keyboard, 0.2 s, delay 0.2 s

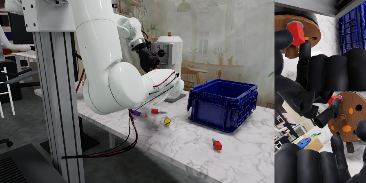R 87 223 909, 51 -10 85, 80 -32 -52, 31, tips -19 -136 198, -6 -170 192, -30 -138 94, -13 -136 83, 2 -128 80. L 87 178 1006, 40 55 73, 48 55 -68, 18, tips -31 152 184, -18 165 176, -29 139 86, -18 136 76, 1 130 70. Camera 371, 0 29 96, 100 0 0

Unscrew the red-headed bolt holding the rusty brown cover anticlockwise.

R> x2 L> k8 q4 l9 x18
